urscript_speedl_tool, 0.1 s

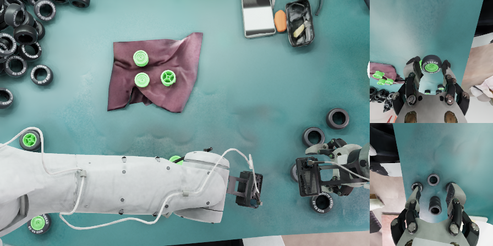R 271 850 37, -40 92 -4, -9 0 100, 66. L 24 896 0, 0 100 -1, -17 -1 -99, 51. Camera 960, 0 99 16, 100 0 0

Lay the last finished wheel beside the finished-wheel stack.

speedl(in_tool([0.000, 0.000, 0.000, 0.00, 0.00, 0.00]), a=5) # right
rq_move(116) # right
speedl(in_tool([-0.001, 0.005, 0.014, 0.00, 0.00, 0.00]), a=5) # left
rq_move(182) # left
